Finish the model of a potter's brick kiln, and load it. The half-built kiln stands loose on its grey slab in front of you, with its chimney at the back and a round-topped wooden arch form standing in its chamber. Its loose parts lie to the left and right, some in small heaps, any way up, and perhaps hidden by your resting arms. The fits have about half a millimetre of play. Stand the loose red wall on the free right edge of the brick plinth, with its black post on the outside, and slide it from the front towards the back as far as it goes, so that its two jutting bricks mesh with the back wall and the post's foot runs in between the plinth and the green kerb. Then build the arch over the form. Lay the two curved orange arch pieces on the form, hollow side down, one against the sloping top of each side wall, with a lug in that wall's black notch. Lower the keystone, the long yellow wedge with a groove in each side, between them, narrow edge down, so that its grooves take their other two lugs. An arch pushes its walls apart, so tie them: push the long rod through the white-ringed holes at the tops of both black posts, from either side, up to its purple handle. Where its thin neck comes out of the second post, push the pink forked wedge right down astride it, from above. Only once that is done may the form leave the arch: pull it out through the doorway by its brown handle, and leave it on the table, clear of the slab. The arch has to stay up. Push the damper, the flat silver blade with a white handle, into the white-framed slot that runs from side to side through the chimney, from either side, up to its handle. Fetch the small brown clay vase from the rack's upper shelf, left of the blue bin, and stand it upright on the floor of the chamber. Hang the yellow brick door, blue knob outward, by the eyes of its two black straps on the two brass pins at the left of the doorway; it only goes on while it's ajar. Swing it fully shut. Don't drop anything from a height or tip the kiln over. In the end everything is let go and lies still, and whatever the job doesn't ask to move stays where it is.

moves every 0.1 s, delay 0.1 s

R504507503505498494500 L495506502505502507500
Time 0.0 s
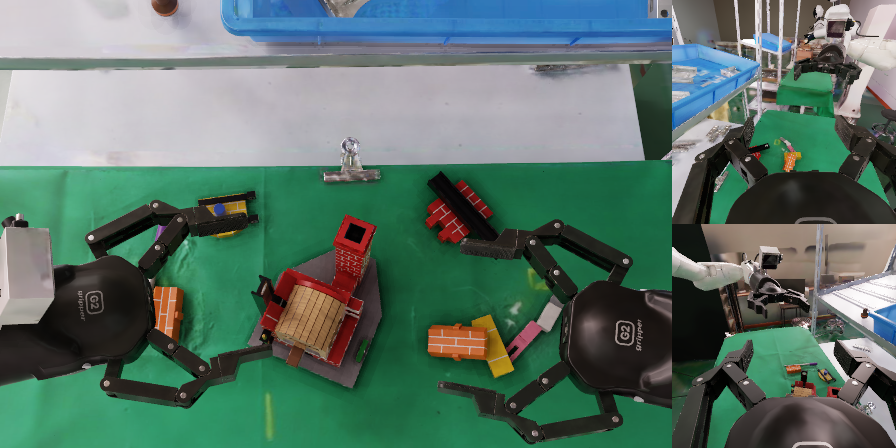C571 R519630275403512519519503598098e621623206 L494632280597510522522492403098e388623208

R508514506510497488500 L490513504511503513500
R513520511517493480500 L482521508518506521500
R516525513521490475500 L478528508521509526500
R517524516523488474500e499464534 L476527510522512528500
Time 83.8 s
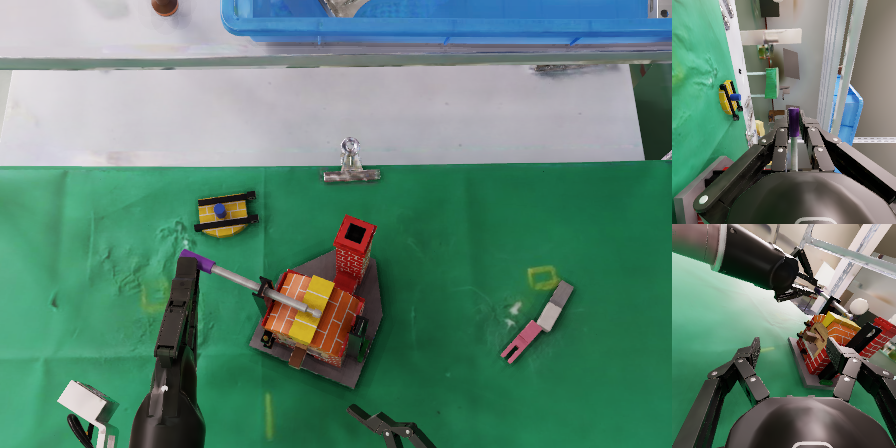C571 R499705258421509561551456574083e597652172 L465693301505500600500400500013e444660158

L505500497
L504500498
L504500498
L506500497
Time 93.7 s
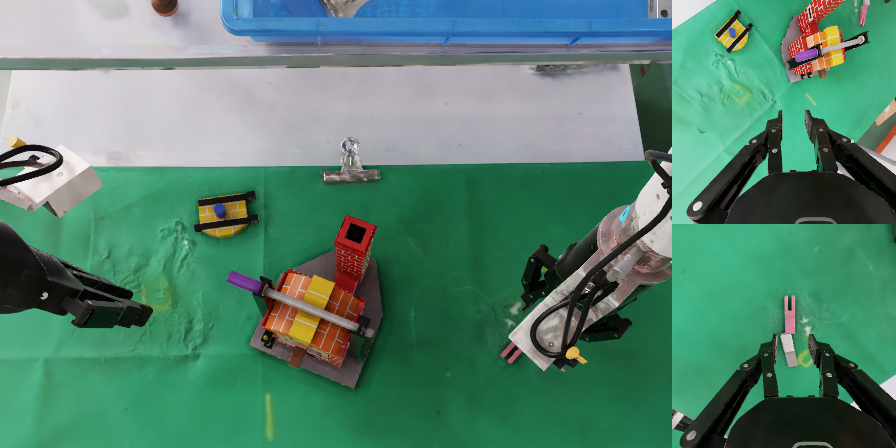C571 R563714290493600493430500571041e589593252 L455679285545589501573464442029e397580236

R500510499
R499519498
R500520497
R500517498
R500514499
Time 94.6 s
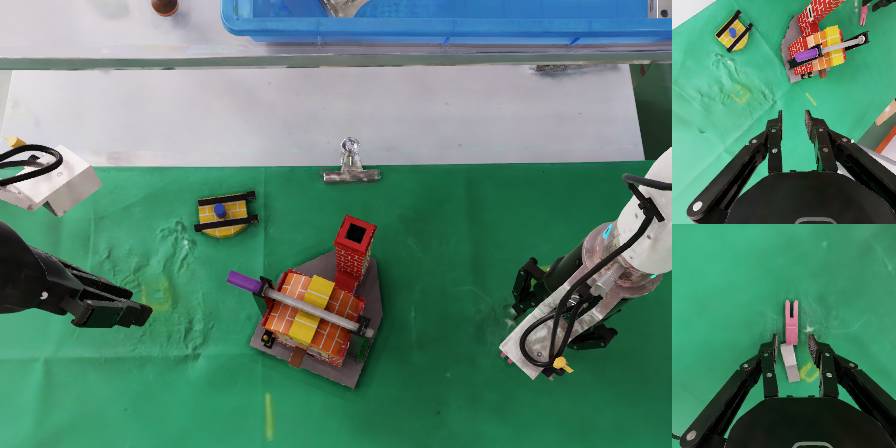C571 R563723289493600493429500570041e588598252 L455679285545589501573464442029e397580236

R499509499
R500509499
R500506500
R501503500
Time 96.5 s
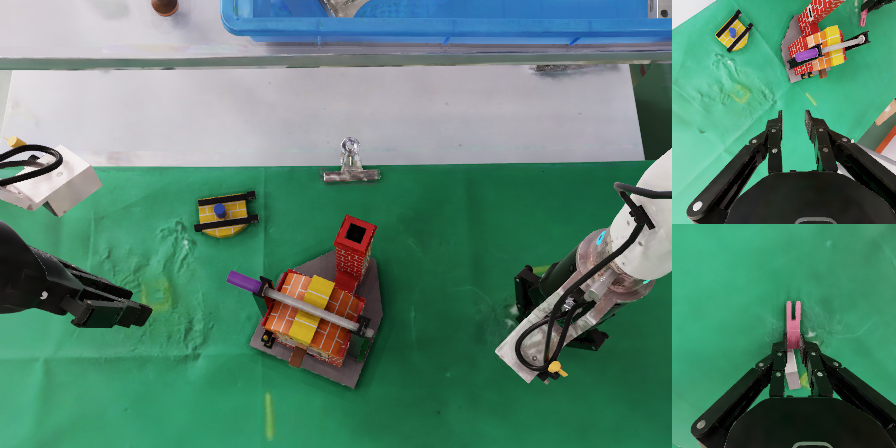C571 R562725288493600493429500570015e588600252 L455679285545589501573464442029e397580236

R492472500499523506490
R488474500497532509490
R486480500495537510490
R484483499493538511490
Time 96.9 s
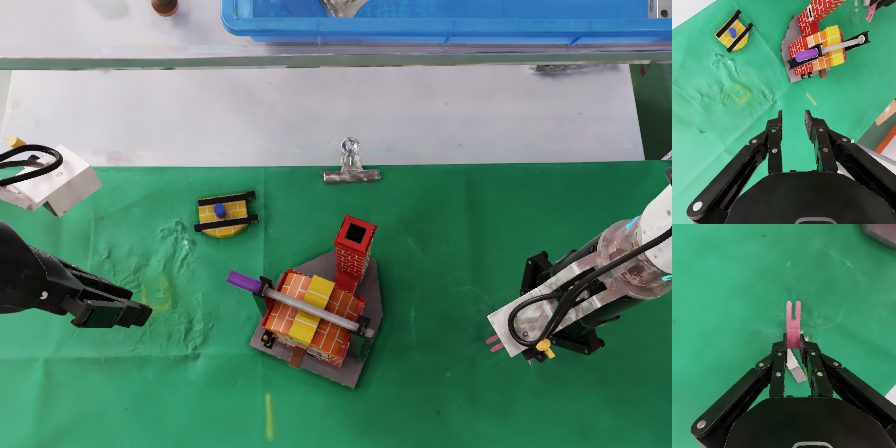C571 R557715288480598494466498594015e596595249 L455679285545590501573464442029e397580236

R483483500492538512490
R483483500491538512490
R484484498489537512490
R484484498488536513490
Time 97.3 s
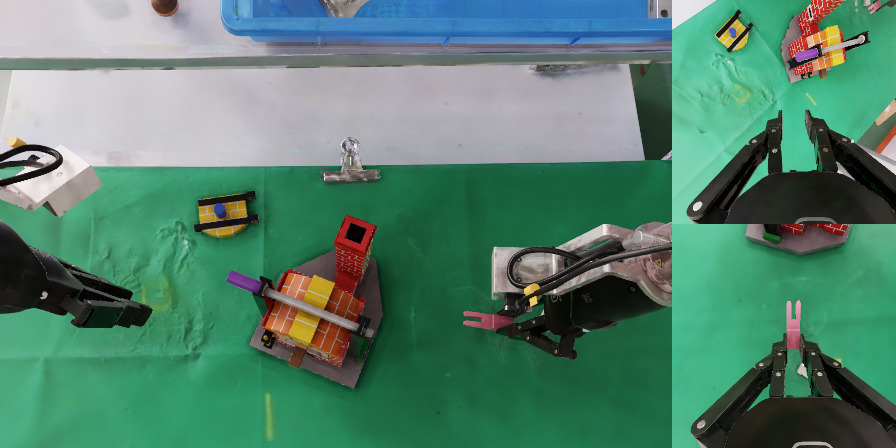C571 R549709288461592498520511597015e604596243 L455679285545590501573464442029e397580236

R484484499487536514490
R485484498485535514490e518511482
R485484498483534514490e516512482
R485485496481532515490
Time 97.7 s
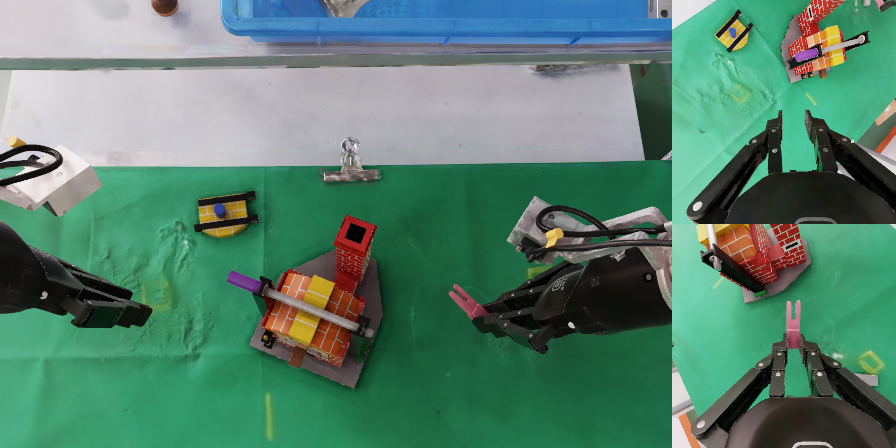C571 R542702288444583504560538570015e611598236 L455679285545590501573464442029e397580236

R485486495481531515490
R484485497479531516490
R485485498479530516490
R485485499477529517490
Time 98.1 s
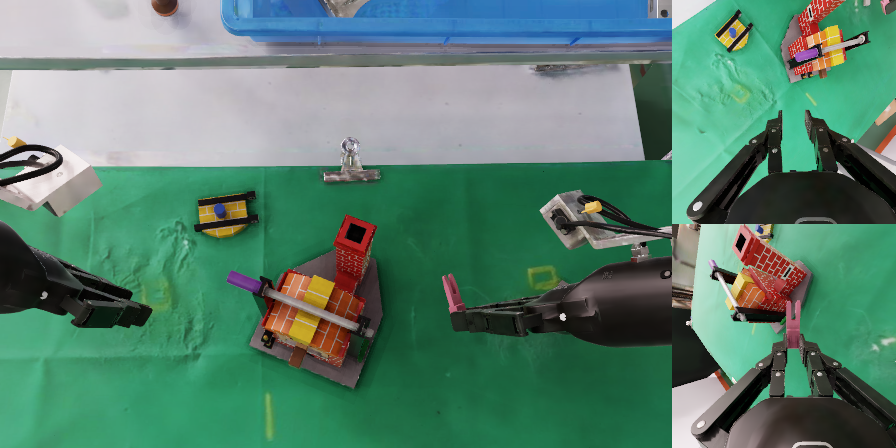C571 R535696287431572508570565530015e615602231 L455679285545590501573464442029e397580236

R485485497476528518490
R485485497475526518490
R485486496474525519490
R484485498473524520490
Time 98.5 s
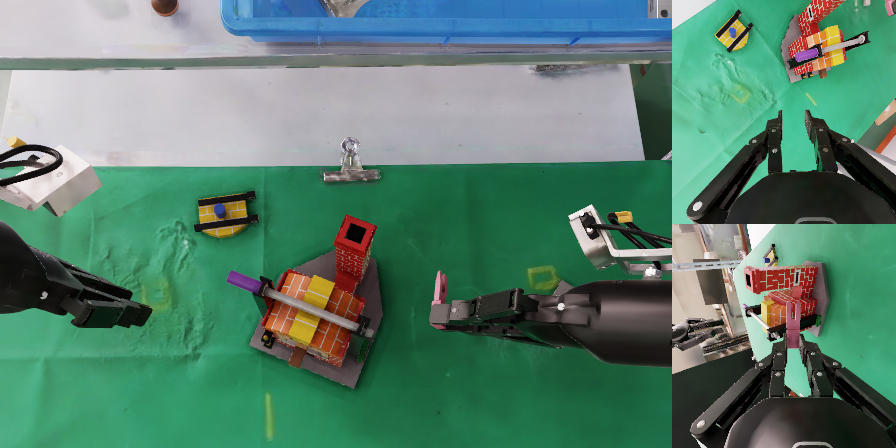C571 R528690286418556515552582477015e618607225 L455679285545590501573464442029e397580236

R485486497472522520490
R484486497472520520490
R484485497471519521490
R483486496471518522490
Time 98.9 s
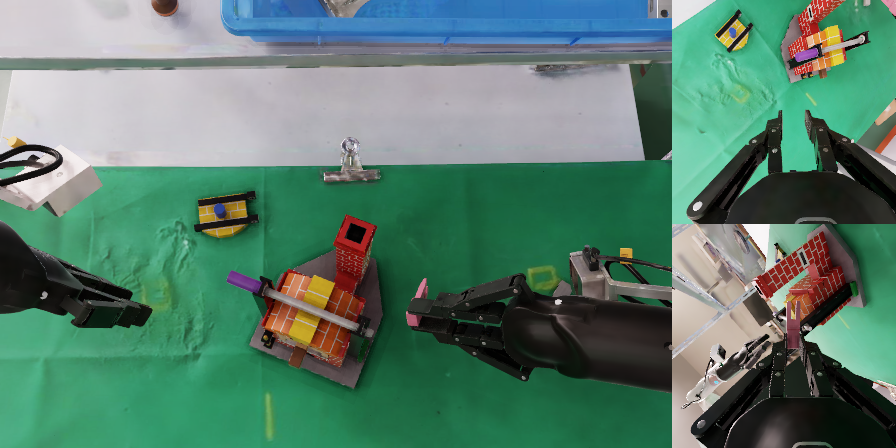C571 R521683286410536524509570429015e619614219 L455679285545590501573464442029e397580236

R483485496470517523490
R483486495469514524490
R482486496470513524490
R481488496471511524490
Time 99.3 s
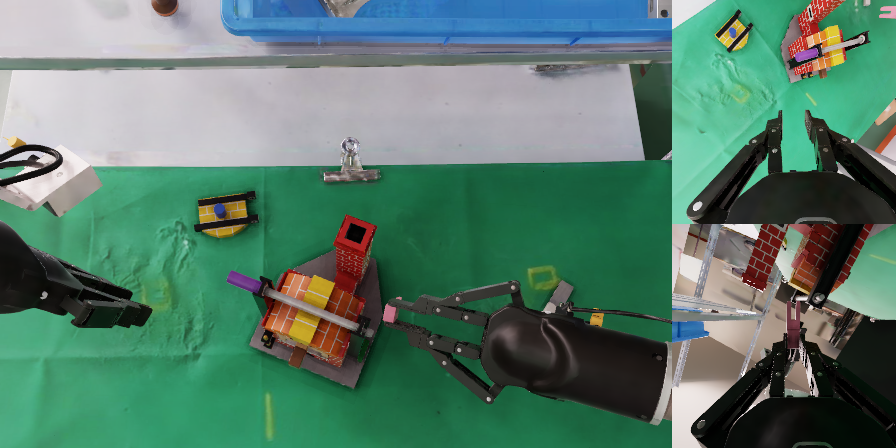C571 R514677285407518533473531409015e617622215 L455679285545590501573464442029e397580236

R482493495471509524490
R489503497483505514490
R494509497495501505490e489518496
R499506500e494510497
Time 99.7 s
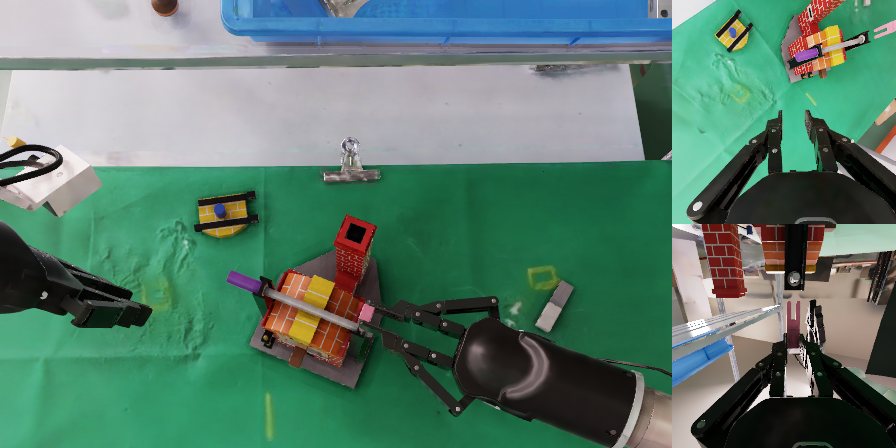C571 R510677284408507538462500407015e614629213 L455679285545590501573464442029e397580236

R498502497
R498499497
hold
hold
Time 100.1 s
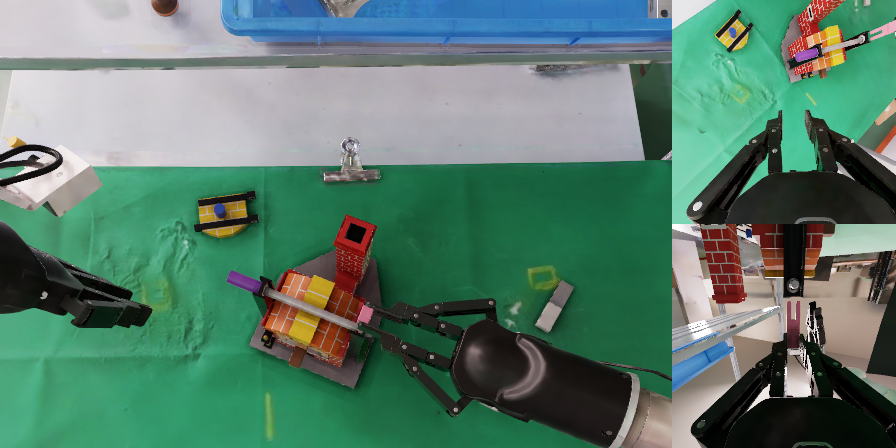C571 R509678284408507537462500407015e613631213 L455679285545590501573464442029e397580236

hold
R500500500500500499505
R500502500499500498500
R502503501
R502504501
R501504500
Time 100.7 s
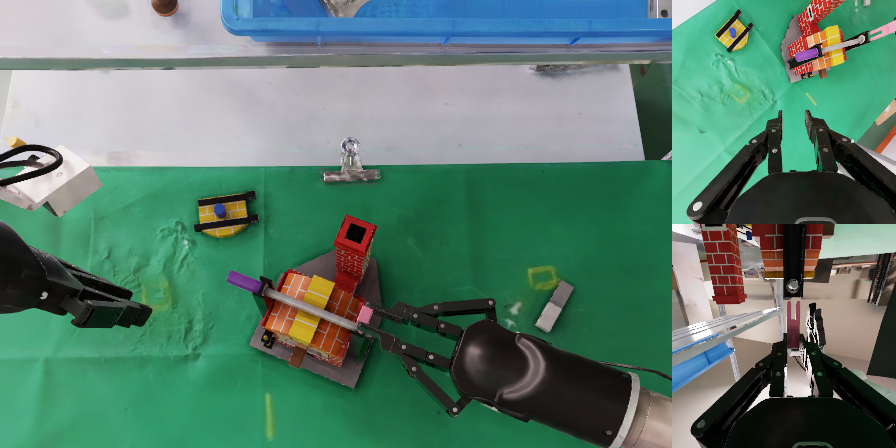C571 R510678284408509538462500407015e613630212 L455679285545590501573464442029e397580236

R499503499
R498502498
R499503498
R499502499
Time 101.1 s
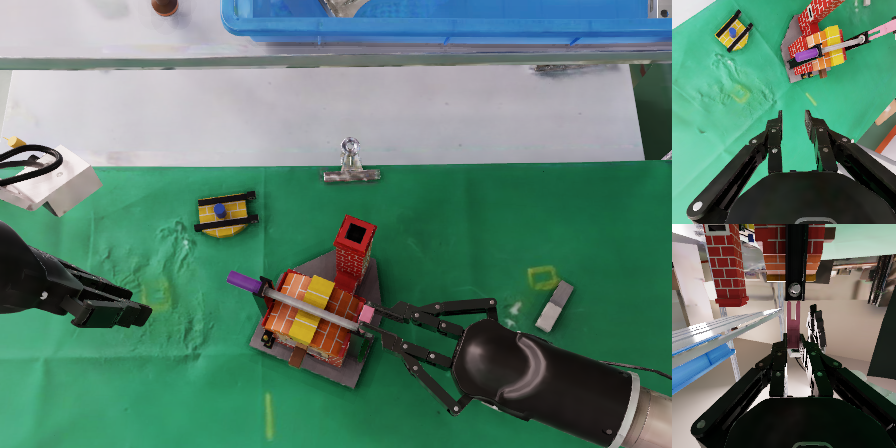C571 R510679284408509538462500407015e613631213 L455679285545590501573464442029e397580236

R499502499
R499502499
R499502500
hold
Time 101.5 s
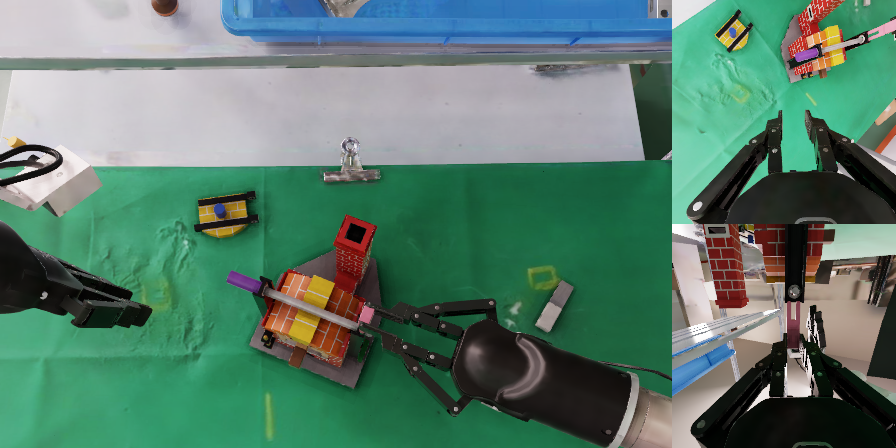C571 R510679284408509538462500407015e613631213 L455679285545590501573464442029e397580236

R500501500
R500502500
R500503500
R500502500
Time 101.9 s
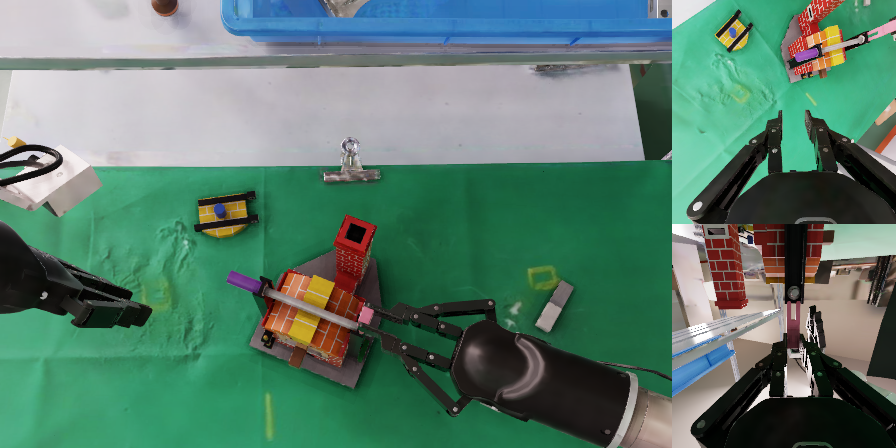C571 R510680284408509537462499407015e612631213 L455679285545590501573464442029e397580236

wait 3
R500501500
R500502500
R500503500
R500503500
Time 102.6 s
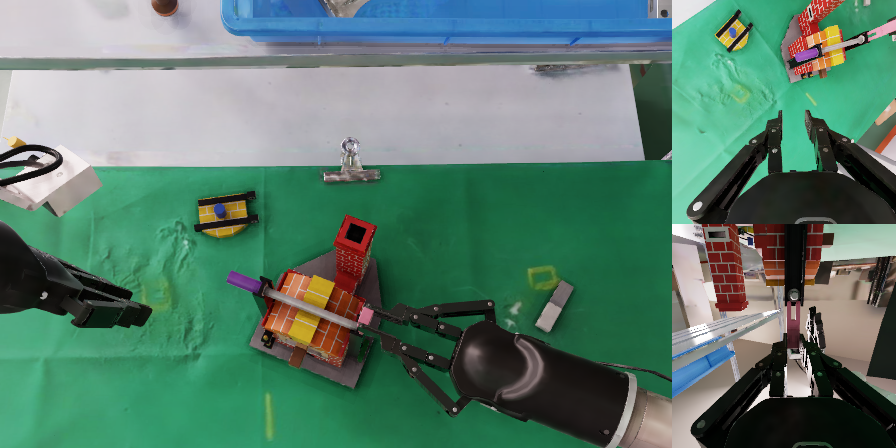C571 R510681284408509537462499407015e612632213 L455679285545590501573464442029e397580236

R500503500
R499504501
R499505501
R499505501
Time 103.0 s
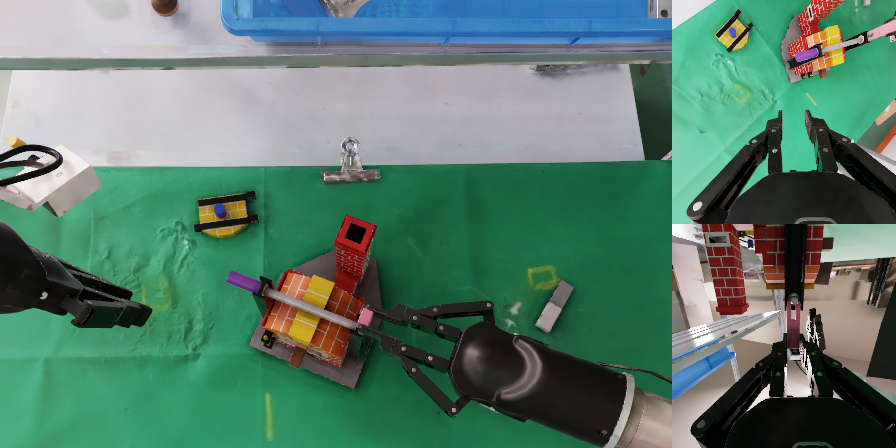C571 R510682284408509537462499407015e611633213 L455679285545590501573464442029e397580236

R499505501
R499505501
R500505501
R500506501
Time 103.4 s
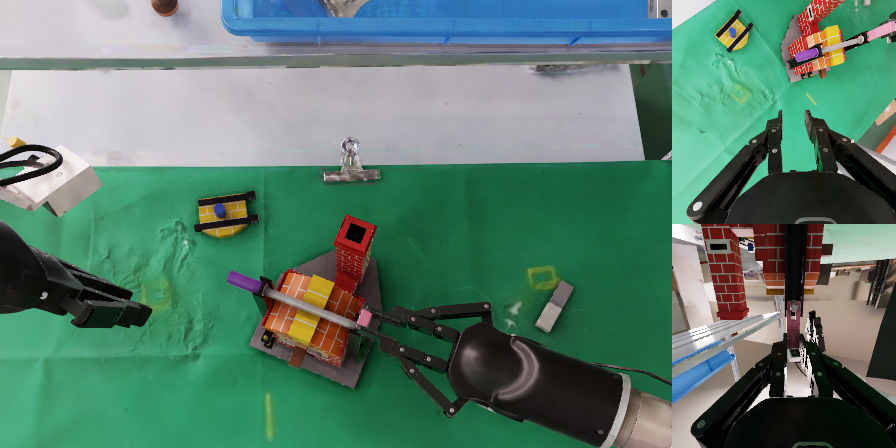C571 R509684284408509537463499407015e609634214 L455679285545590501573464442029e397580236

R499504501
R499501500
hold
hold
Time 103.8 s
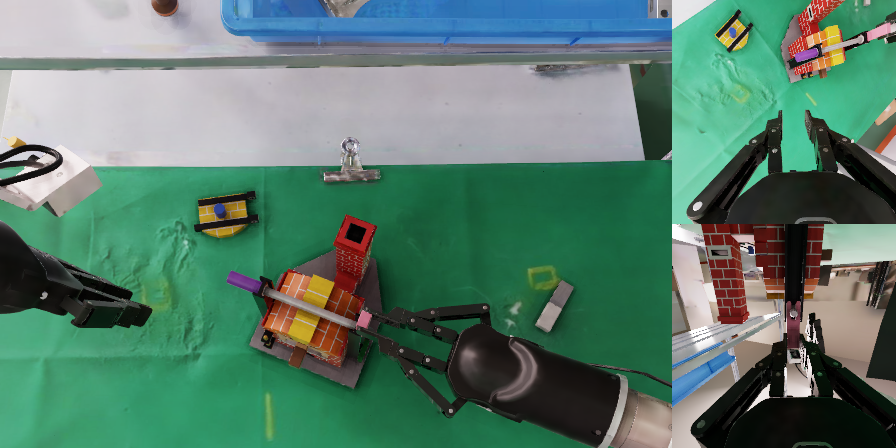C571 R509685284408509537463500407015e608636214 L455679285545590501573464442029e397580236

R500502501
R500504500
R499505500
R499506500
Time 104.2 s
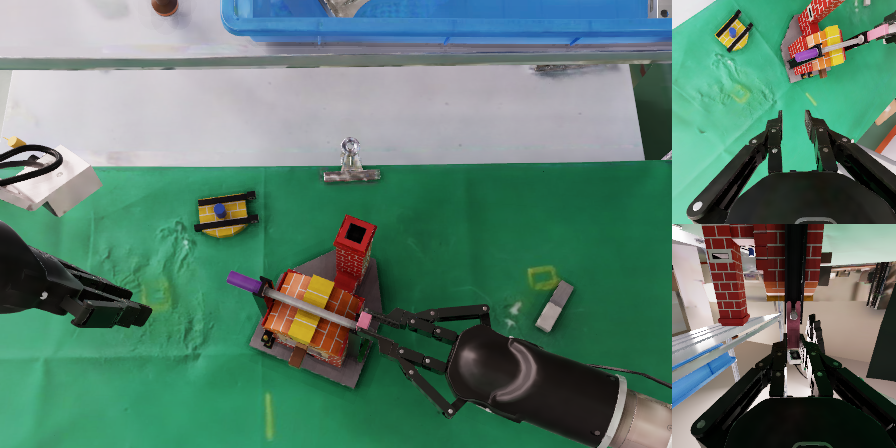C571 R509686284408509537462499407015e607636215 L455679285545590501573464442029e397580236

R499503501
hold
hold
hold
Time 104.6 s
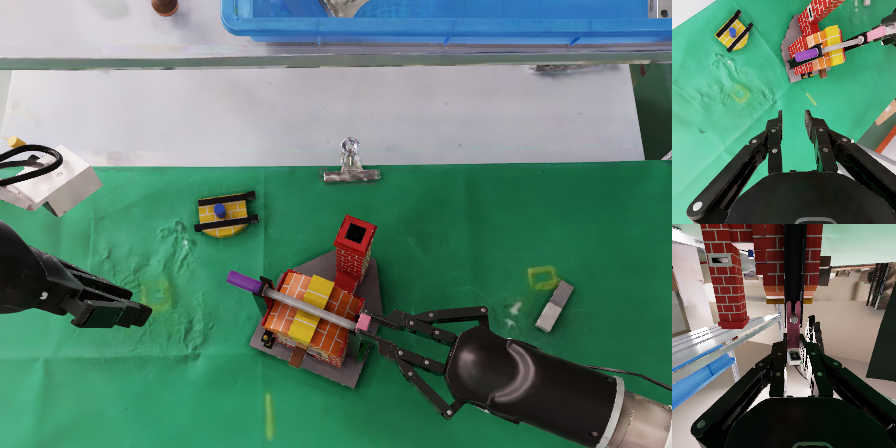C571 R509687284408509537463500407015e606637215 L455679285545590501573464442029e397580236

R500501501500500500517
R500501501500500500517
R500500500500500500513
hold
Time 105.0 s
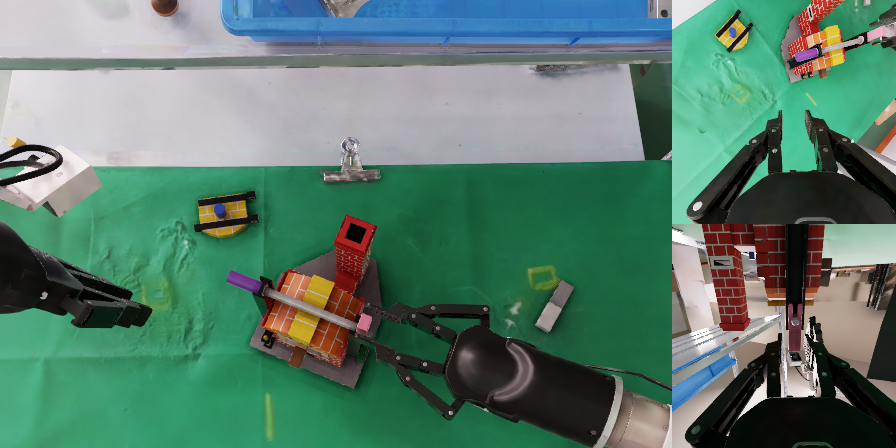C571 R509687284408509537463499407031e605638215 L455679285545590501573464442029e397580236

hold
R502501501
hold
hold
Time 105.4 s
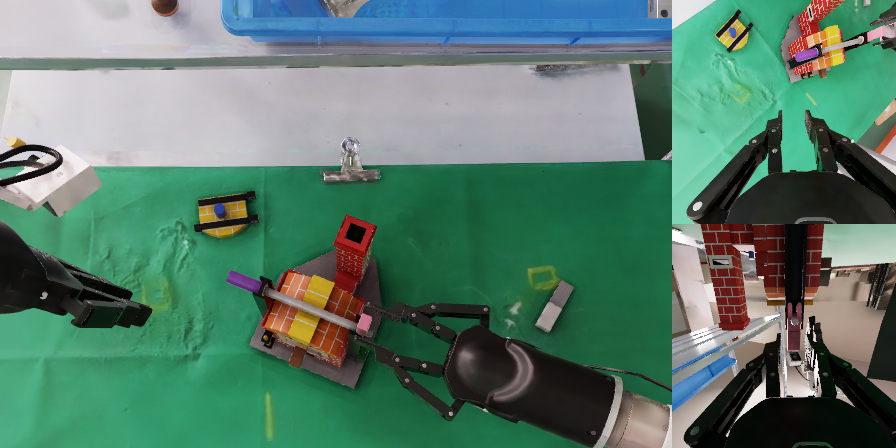C571 R509687284408509537462499407031e606637215 L455679285545590501573464442029e396581235

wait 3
R505494498 L502502499503500495500
R510489496 L505503498506501489500
R520485495505499497500 L506505496511501483500
R526483495510498493500 L509505496514500480500
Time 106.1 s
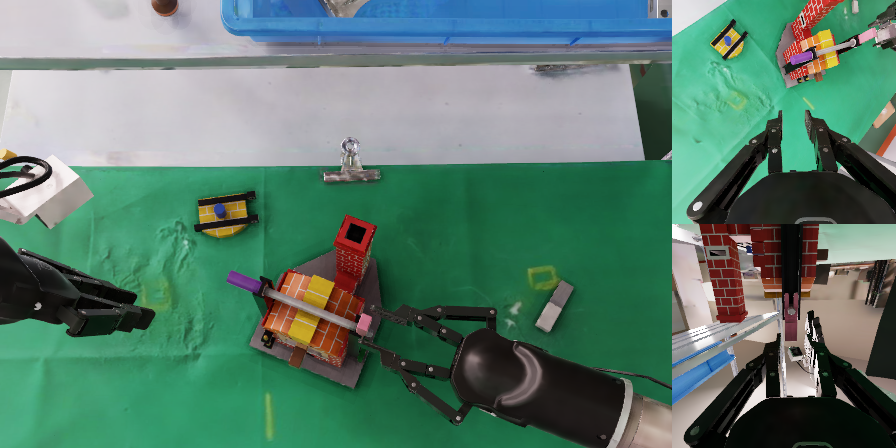C571 R512683282407509536464502407031e610634214 L458680285557582507565461435029e390587227

R524488499522495486500 L510508494515497480500
R520497503533492480500 L513509494516496481500
R516500506535490479500 L515510492516495483500
R514499505535488479500 L515511493516494484500
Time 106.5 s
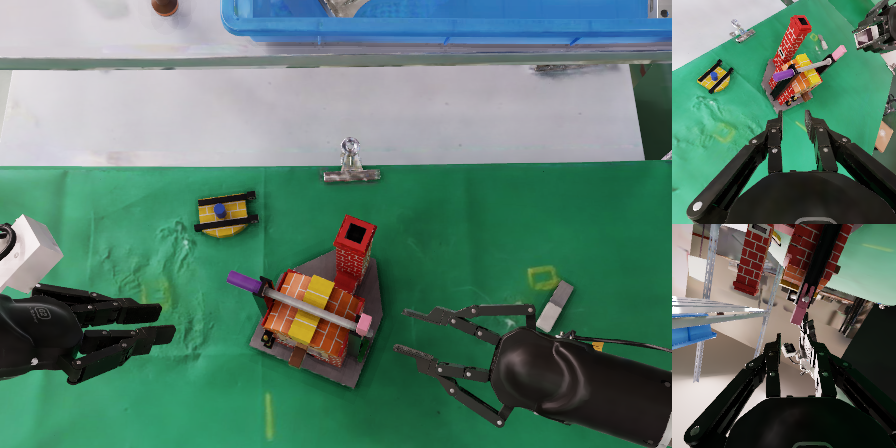C571 R520681281407518531480547414031e616625214 L463683282576560526555462426029e381599209

R514498506535487479500 L516513492515493486500
R515498506535487480500 L516514492514491486500
R515498506535486481500 L518514491514490488500
R515500505534485482500 L518515491513489489500
